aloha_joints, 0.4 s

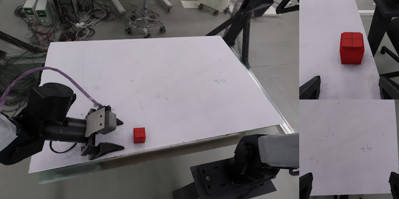R joints -14 74 91 -80 -6 -11, 273 -361 309, 48 -1 -88, -2 -100 -1, 90. L joints -47 109 25 47 41 25, 155 -23 28, -8 -89 -45, -100 8 2, 68. Camera -24 -23 460, 53 -21 -82, -22 -97 11
[-0.828, 1.910, 0.433, 0.828, 0.722, 0.444, 0.76, -0.243, 1.290, 1.597, -1.388, -0.109, -0.197, 1.00]

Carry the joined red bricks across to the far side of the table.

[-0.831, 1.913, 0.447, 0.822, 0.744, 0.447, 0.74, -0.243, 1.290, 1.597, -1.388, -0.109, -0.197, 1.00]
